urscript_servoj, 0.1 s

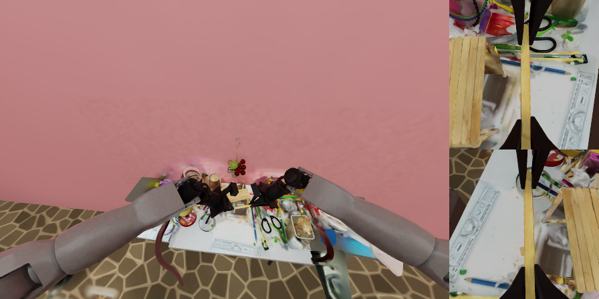R joints -39 -47 57 101 -12 -19 61, 511 -56 153, -5 67 -74, 98 19 10, 8. L joints 41 51 -64 -110 33 38 34, 494 35 157, 12 -67 -74, -98 -19 1, 8. Torso joints -485. Base. Camera 157 58 755, 76 0 -65, 1 -100 0
servoj([-0.6732, -0.8250, 0.9964, 1.7681, -0.2143, -0.3324, 1.0592]) # right
rq_move(233) # right
servoj([0.7163, 0.8883, -1.1230, -1.9170, 0.5839, 0.6657, 0.5950]) # left
rq_move(233) # left
set_torso([-0.485])
set_base([0.000, 0.000, 0.0000])

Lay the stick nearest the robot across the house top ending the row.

servoj([-0.6738, -0.8248, 0.9959, 1.7683, -0.2142, -0.3333, 1.0659]) # right
rq_move(243) # right
servoj([0.7163, 0.8883, -1.1230, -1.9171, 0.5839, 0.6657, 0.5934]) # left
rq_move(191) # left
set_base([0.000, 0.000, 0.0002])
